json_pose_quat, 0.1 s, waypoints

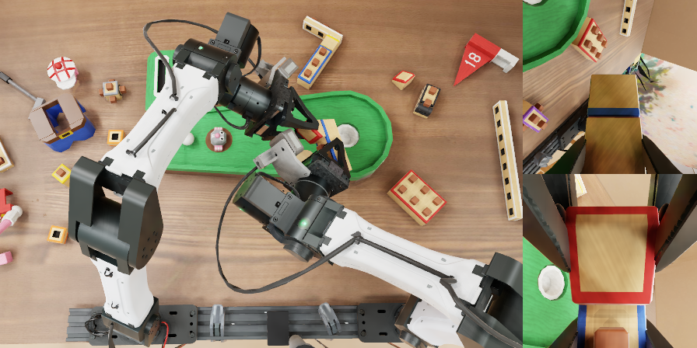R 290 -94 185, 84 -41 -35, 11 -50 86, 31. L 319 -51 206, -27 -84 -46, 11 -50 86, 31. Camera 32 22 907, 28 1 -96, -1 -100 -1
{"right": {"position": [0.290, -0.094, 0.185], "rotation": [0.412, 0.769, 0.285, 0.396], "gripper": 0.031}, "left": {"position": [0.319, -0.051, 0.206], "rotation": [0.497, 0.855, -0.021, -0.147], "gripper": 0.031}}

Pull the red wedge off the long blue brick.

{"right": {"position": [0.286, -0.102, 0.156], "rotation": [0.391, 0.780, 0.311, 0.377], "gripper": 0.019}, "left": {"position": [0.318, -0.045, 0.237], "rotation": [0.519, 0.843, -0.034, -0.138], "gripper": 0.019}}
